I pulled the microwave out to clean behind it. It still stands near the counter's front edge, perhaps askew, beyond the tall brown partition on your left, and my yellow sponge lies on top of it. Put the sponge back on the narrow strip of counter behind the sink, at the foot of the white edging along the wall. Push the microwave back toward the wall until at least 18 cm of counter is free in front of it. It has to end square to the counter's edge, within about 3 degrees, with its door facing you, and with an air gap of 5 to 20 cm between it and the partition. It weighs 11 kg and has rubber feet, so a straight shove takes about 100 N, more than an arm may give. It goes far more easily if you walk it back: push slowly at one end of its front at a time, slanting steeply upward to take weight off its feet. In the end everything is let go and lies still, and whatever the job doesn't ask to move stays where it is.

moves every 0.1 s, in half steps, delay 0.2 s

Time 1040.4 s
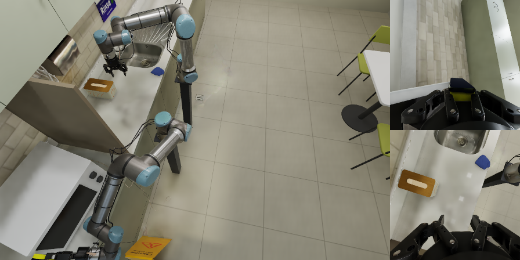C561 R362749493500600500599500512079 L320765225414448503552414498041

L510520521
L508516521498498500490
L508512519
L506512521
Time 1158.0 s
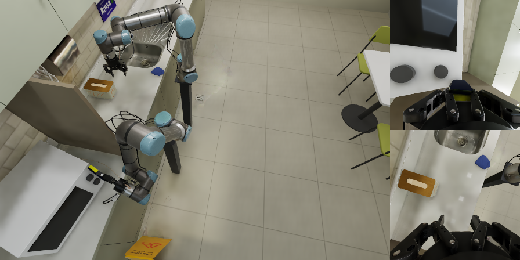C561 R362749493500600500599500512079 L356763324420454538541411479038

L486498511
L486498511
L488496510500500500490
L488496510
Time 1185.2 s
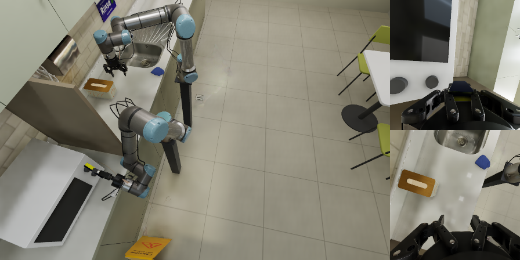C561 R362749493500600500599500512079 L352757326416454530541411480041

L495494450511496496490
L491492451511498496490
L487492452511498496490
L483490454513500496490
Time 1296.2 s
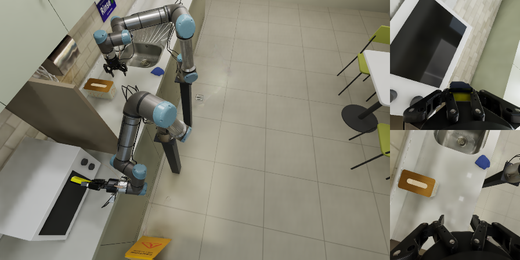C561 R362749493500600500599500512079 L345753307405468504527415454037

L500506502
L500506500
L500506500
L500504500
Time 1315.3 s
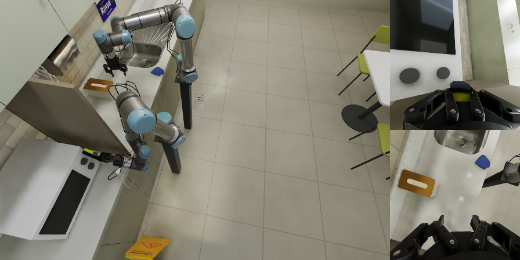C561 R362749493500600500599500512079 L341766352412453507547412497037

L496500501
L492500501
L492500501
L490498502
L490498502
L492498501
L492496501
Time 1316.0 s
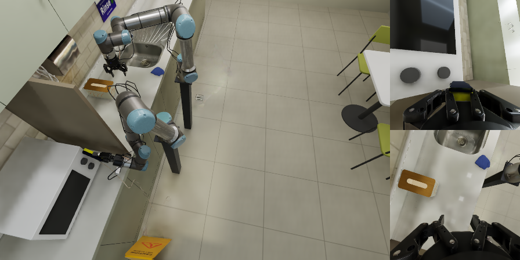C561 R362749493500600500599500512079 L340767352412453507547412496037

L494496501
L494494501
L494494501
L494492501
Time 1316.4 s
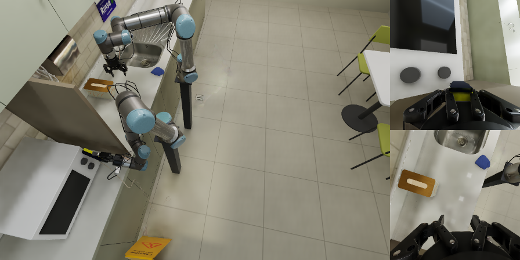C561 R362749493500600500599500512079 L340767352412453507547412496037

L494492503
L496492503
L496492503
L494490503
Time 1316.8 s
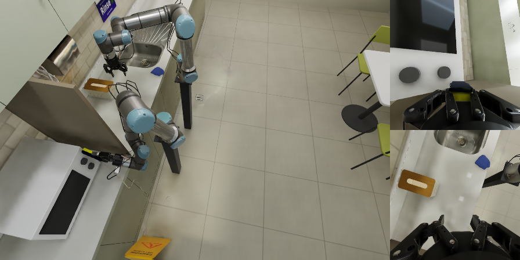C561 R362749493500600500599500512079 L339766352412453506547412496037

L495490505
L494490503
L494492503
L494492503
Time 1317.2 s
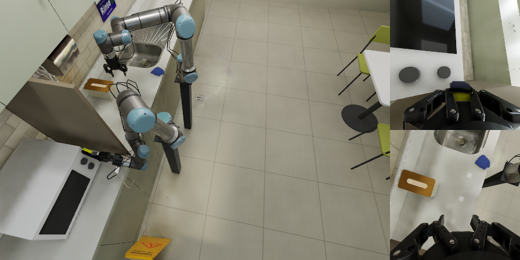C561 R362749493500600500599500512079 L339766353412454506546411496037

L494492503
L494494503
L494494503
L494494503
L494494503
L494494503
L494494503
L494494501
L494494501
L494494501
L494492503
L494490503
L494490503
L492488503
L492488503
L492490503
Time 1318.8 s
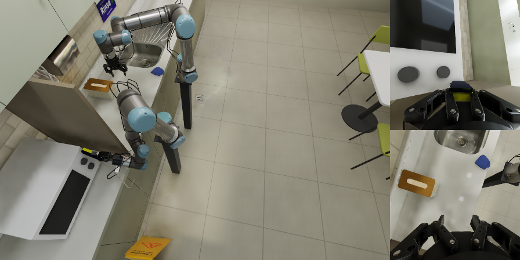C561 R362749493500600500599500512079 L339766353412453506547412496037

L493488505
L493486505500500500490
L491488506
L491488506
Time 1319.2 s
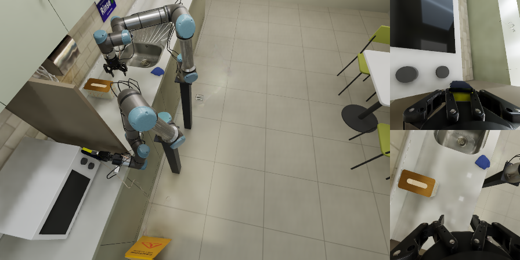C561 R362749493500600500599500512079 L339765353412453506547412496037

L491488506
L491486506
L489490504
L489488504
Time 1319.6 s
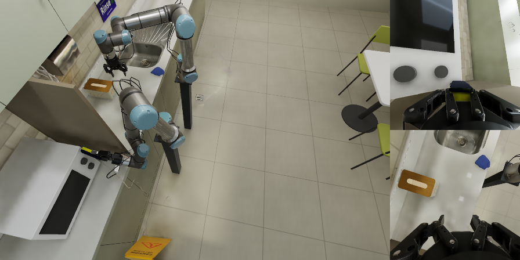C561 R362749493500600500599500512079 L339764353412454506546411496037

L491488504
L489488504
L489490504
L491492504
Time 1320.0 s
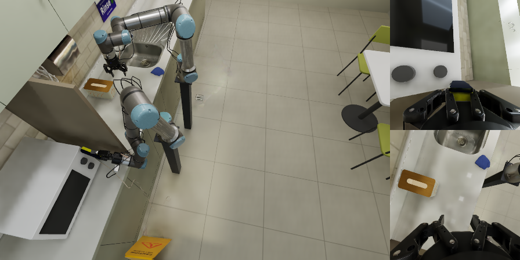C561 R362749493500600500599500512079 L339763354411454506546411496037

L491492504
L491492504
L490494502
L490494502
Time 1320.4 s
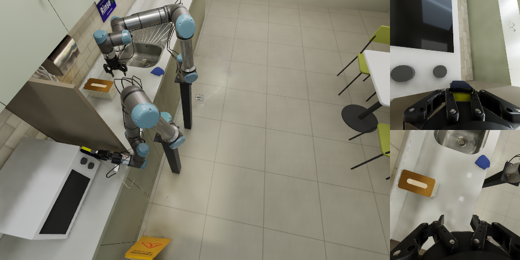C561 R362749493500600500599500512079 L339763354411454506546411496037

L492494501
L490494502
L490496502
L492496501
L492494501
L492494501
L490496500
L490496500
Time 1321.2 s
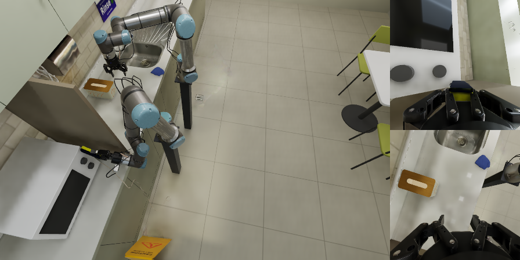C561 R362749493500600500599500512079 L339763354412454506546411496037

L492496499
L492496501
L492496501
L504498499
L516498497
L516498497
L525500493
L533502490
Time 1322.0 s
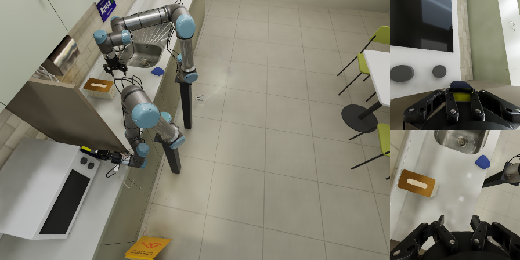C561 R362749493500600500599500512079 L339763354412454506546411496037

L536500485
L539500479498498500490
L538498475
L537498471498496500490
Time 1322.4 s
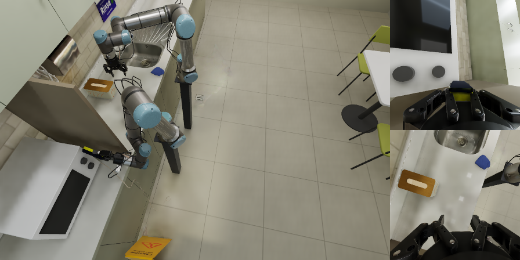C561 R362749493500600500599500512079 L342763353412453506546412496037

L537500467498494500490
L536500465500494500490
L528500473
L528502473500494500490
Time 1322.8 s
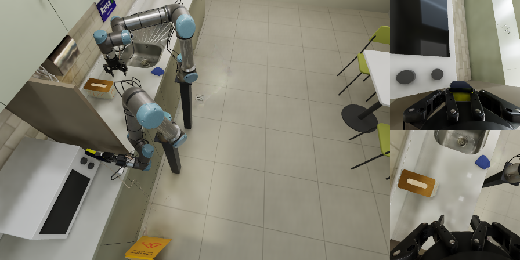C561 R362749493500600500599500512079 L347763350412453505547412498037

L528504473
L520504478
L520506474502498500490
L517506470504498499490
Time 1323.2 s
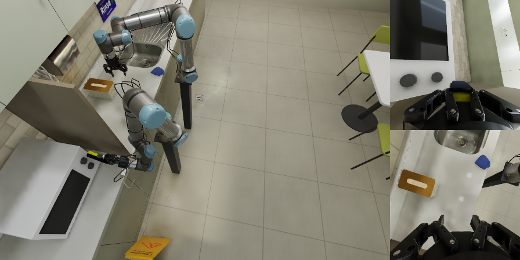C561 R362749493500600500599500512079 L351763346411454503546411498037

L514506463
L510506457
L506504464
L501502463
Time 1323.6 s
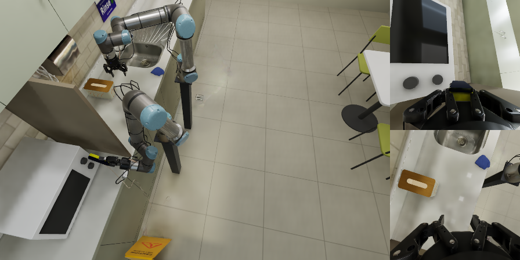C561 R362749493500600500599500512079 L353764343411454502546411498037

L499500462
L496500456
L493498452500502500490
L493498450
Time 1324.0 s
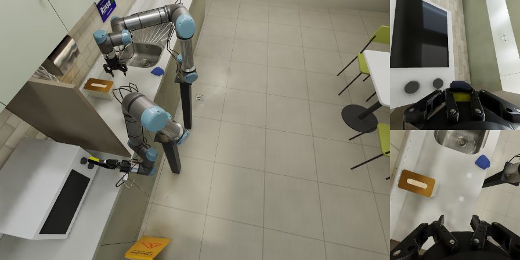C561 R362749493500600500599500512079 L354764338411454501546411497037

L491496451
L493498463
L493498463500500502490
L493498461
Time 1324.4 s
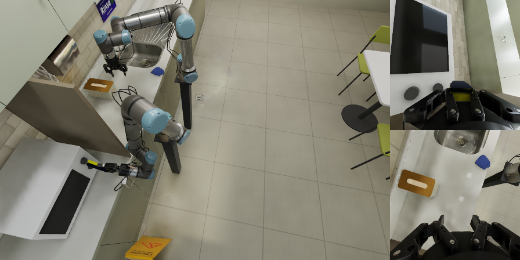C561 R362749493500600500599500512079 L353764334411454502546411497037

L494498469
L492496465
L491494463498500502490
L490494457496500503490
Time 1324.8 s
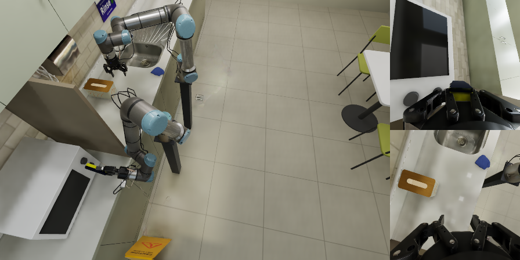C561 R362749493500600500599500512079 L352764329412453502546412497037

L489494453496498503490
L491494463
L491494463496498503490
L491494461496498503490
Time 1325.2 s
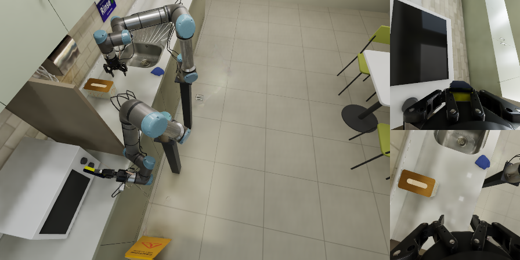C561 R362749493500600500599500512079 L351764324412453502547412498037

L490496457496496503490
L489496453496496503490
L491496463
L491496463
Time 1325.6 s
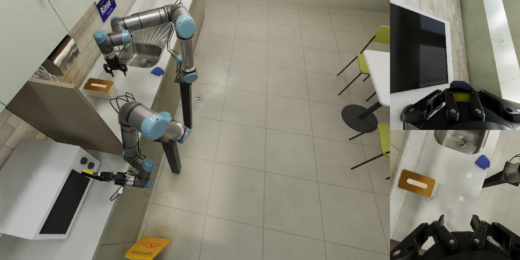C561 R362749493500600500599500512079 L350763320412452502548412499037

L491498461498496502490
L492498469
L492498467
L492498467
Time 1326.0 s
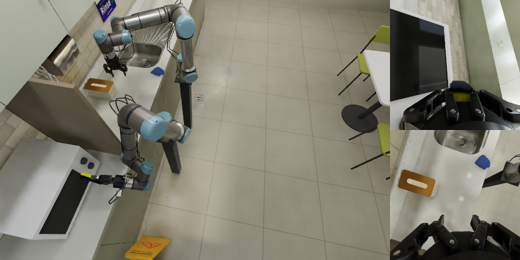C561 R362749493500600500599500512079 L349763315413451501549413501037

L492498469498498502490
L492500469
L492500469498496500490
L493500471
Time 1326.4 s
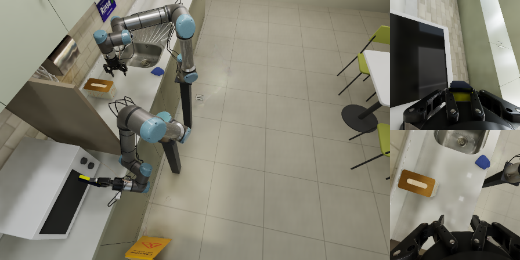C561 R362749493500600500599500512079 L348763311413451500549413502037

L493498473
L493500475
L494500477
L494500479
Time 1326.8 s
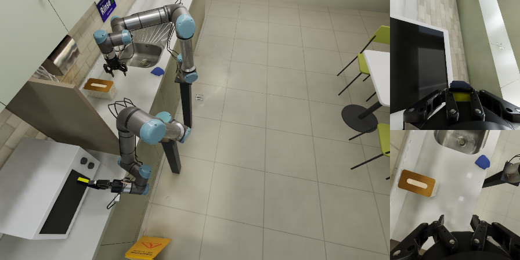C561 R362749493500600500599500512079 L347763308413451500549413503037

L494500481500498502490
L495500483
L495500485
L496498487
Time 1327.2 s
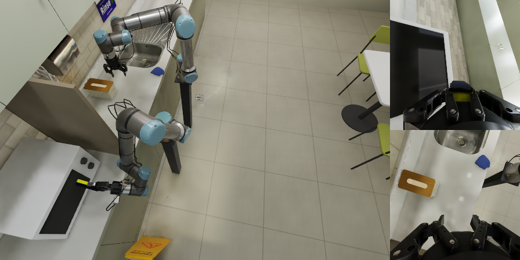C561 R362749493500600500599500512079 L347763306413450499550413503037

L496498489
L498498488
L498498488
L498500488
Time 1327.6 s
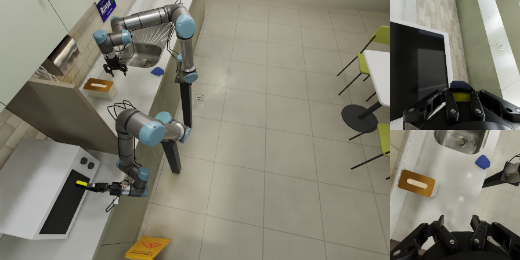C561 R362749493500600500599500512079 L346763304413450499550413503037

L498500488500498500490
L496500491
L496500491
L496498491
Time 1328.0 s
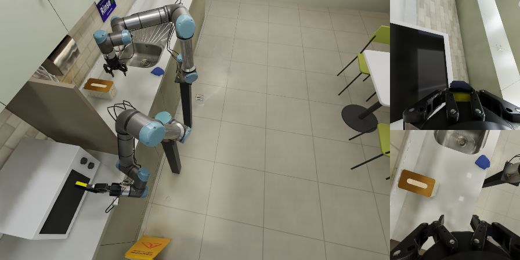C561 R362749493500600500599500512079 L346763303413450498550413503037

L496498491
L498498490
L498500488
L498500488
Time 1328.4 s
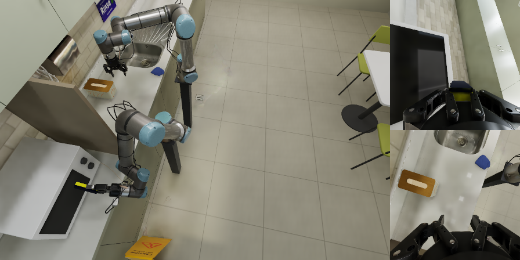C561 R362749493500600500599500512079 L346763302413450498550413503037

L499500492
L499500494
L499500496
hold
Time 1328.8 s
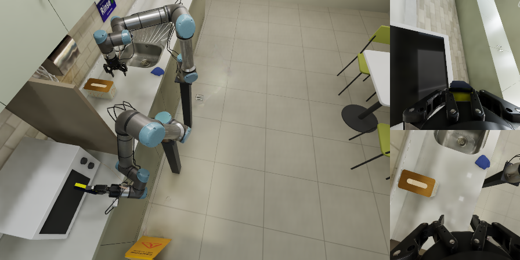C561 R362749493500600500599500512079 L346763301413450498550413504037

L496500487502498500490
L491500475
L492500477
L490502469502496500490
L490502465
L488502459
